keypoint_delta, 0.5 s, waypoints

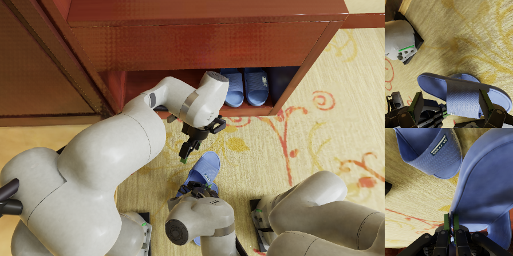R 58 930 155, 29 84 46, -83 -2 55, 7. L -12 860 261, -25 87 -42, 51 49 71, 87. Camera 1086, 0 92 40, 100 0 0

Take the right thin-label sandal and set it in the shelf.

R500500502495499503507500495 L567508503483499487490477485
